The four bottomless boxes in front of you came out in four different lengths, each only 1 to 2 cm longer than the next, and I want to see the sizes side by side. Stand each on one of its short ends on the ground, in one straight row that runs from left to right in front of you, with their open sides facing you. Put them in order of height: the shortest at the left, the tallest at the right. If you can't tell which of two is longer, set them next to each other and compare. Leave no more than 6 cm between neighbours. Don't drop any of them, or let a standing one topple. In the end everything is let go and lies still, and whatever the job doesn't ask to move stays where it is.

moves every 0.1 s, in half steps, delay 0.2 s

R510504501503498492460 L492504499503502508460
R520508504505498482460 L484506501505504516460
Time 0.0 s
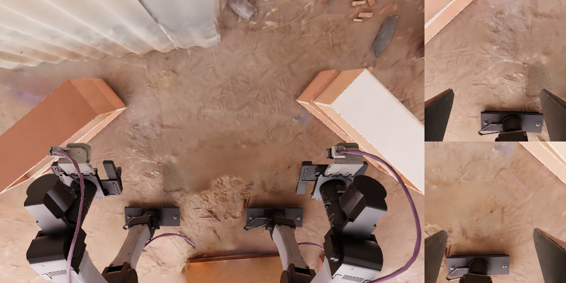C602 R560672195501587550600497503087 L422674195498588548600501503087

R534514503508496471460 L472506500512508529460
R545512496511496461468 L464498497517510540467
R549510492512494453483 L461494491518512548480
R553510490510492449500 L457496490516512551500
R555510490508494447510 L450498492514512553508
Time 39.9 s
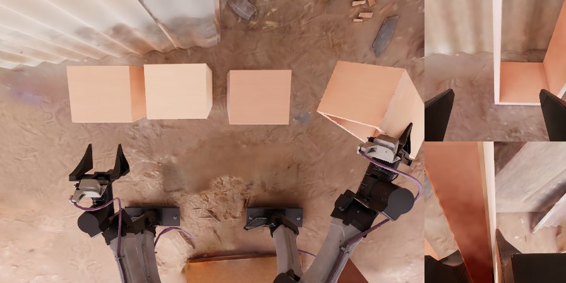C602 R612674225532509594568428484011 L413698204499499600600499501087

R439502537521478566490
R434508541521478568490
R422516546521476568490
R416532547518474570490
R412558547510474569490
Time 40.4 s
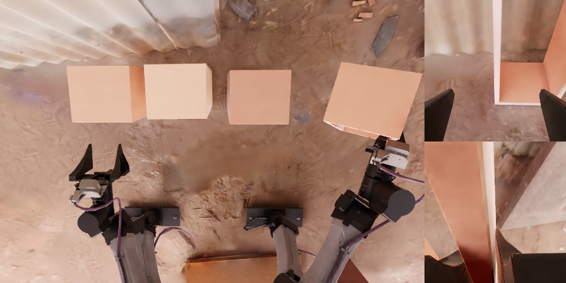C602 R604672229521504598586453483011 L413698204499499600600499501087

R412584543500474568490
R419602539493476564490
R429600534491480555490
R446584526492484548490
R454574520491488541490
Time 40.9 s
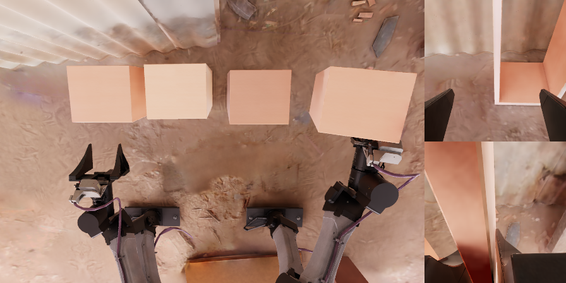C602 R589673236507495600597476492011 L413698204499499600600499501087

R462572517491488537490
R462572517491490533490
R467574515489490533490
R471570512487492531490
R477568508488494529490
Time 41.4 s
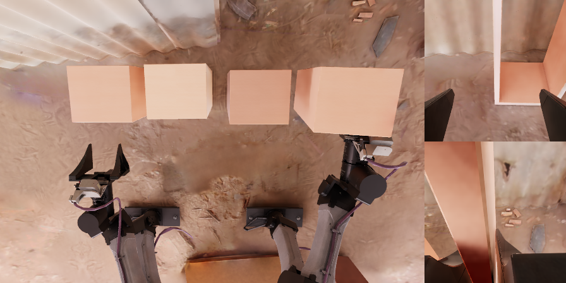C602 R583677239501494600599485498011 L413698204499499600600499501087

R479566506490494527490
R479568506490494527490
R479574506488494527490
R479572506486494527490
R479564506488494527490
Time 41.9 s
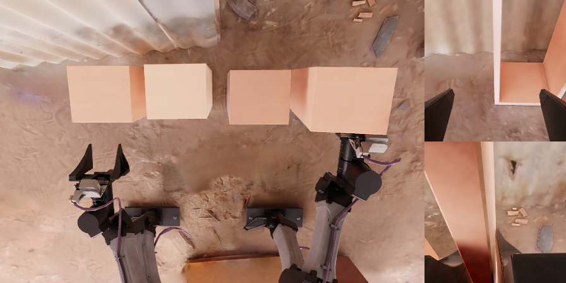C602 R581680240500493600599487499011 L413698204499499600600499501087

R482556505488494527490
R482552505490496525490
R484552503488496525490
R484552503488496525490
R488548503490496523490
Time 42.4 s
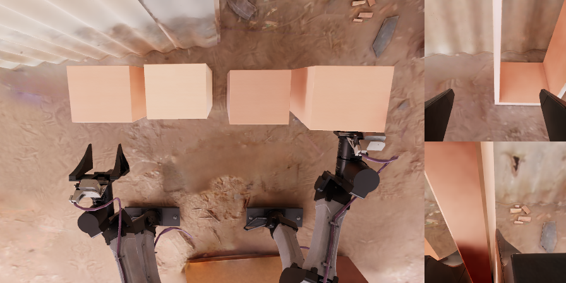C602 R581682241499494600599489500011 L413698204499499600600499501087

R490534501492496519490
R492514501497498514490
R494496500501498508490
R496490500
R498492500
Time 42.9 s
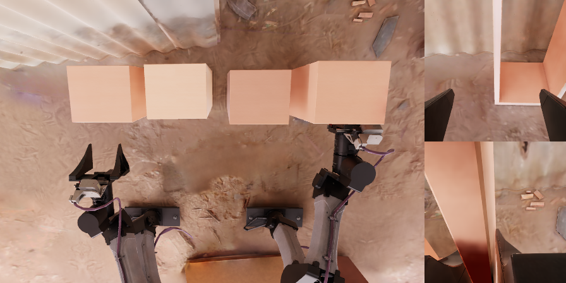C602 R579690241499500600600499501011 L413698204499499600600499501087

R500492500
R500492500
R500492500
R502494500
R502502500
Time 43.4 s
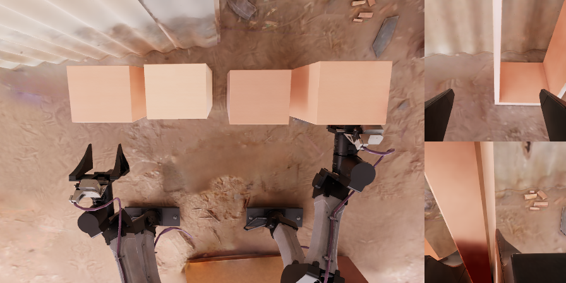C602 R579690241498500600600501502011 L413698204499499600600499501087

R502512500
R502526498
R502546498
R502558498492502501490
R502560500490502501490
R504552500492502501490
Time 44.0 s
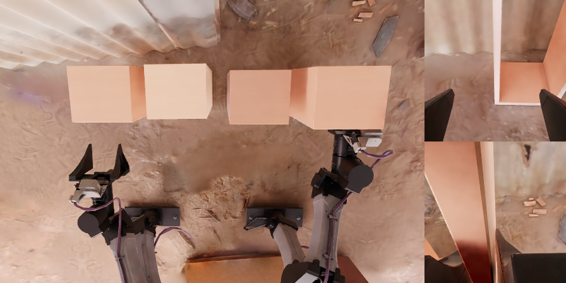C602 R578689241498495600600499502011 L413698204499499600600499501087

R504540500
R502532498496502500536
R502526498494502500536
R504536498490502501527
R504548498484502501500
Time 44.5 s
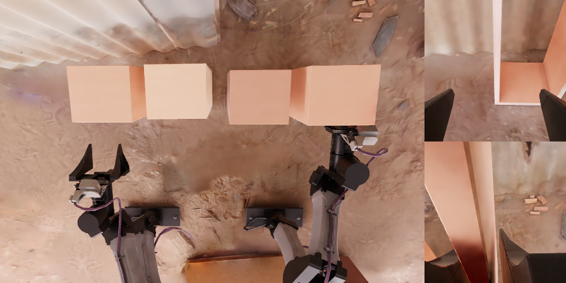C602 R578691241498493600600499502031 L413698204499499600600499501087

R504548498484502499500
R504548498484502497500
R504540498488502495500
R505534484490502495500
R502532470492502497500
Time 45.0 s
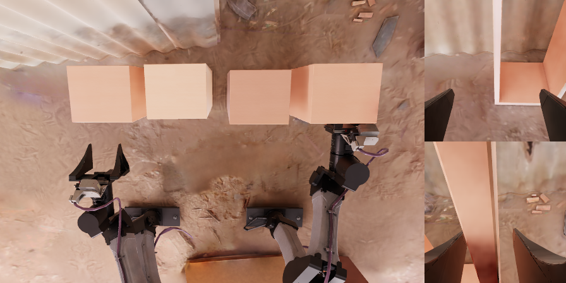C602 R578692241498495600600501502046 L413698204499499600600499501087

R502528446494500500500
R502516428
R505506416
R501508414
R499510420496500500505
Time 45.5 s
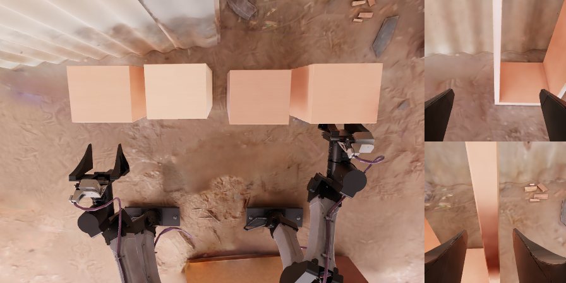C602 R578695233498497600600499502046 L413698204499499600600499501087

R498510428496500500505
R498510454
R499508460496498500524
R499514462494498502523
R499508460496498500513
